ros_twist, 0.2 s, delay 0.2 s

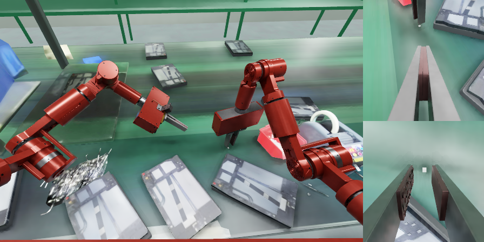R 524 -191 34, 0 1 -100, 36 -93 -1, 19. L 544 -11 100, -14 -81 -58, -98 18 0, 0. Base. Head 0 45. Camera 108 0 569, 71 -1 -71, -1 -100 0

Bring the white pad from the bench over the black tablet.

right_twist: {linear: {x: -0.002, y: 0.005, z: -0.013}, angular: {x: 0.00, y: 0.00, z: 0.00}}
right_gripper: {position: 0.019}
left_twist: {linear: {x: 0.000, y: 0.000, z: 0.000}, angular: {x: 0.00, y: 0.00, z: 0.00}}
left_gripper: {position: 0.000}
cmd_vel: {linear: {x: 0.000, y: 0.000}, angular: {z: 0.00}}
head: {pan: 0.00, tilt: 0.00}
